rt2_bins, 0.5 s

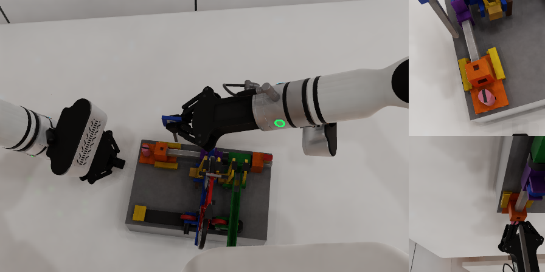R 384 47 170, 20 83 -52, -98 20 -4, 5. L 387 152 35, 8 -47 -88, -86 41 -29, 0. Camera 87 33 753, 42 -4 -91, -10 -100 0

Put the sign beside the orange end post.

0 129 143 122 134 134 125 255 128 128 128 128 128 128 255
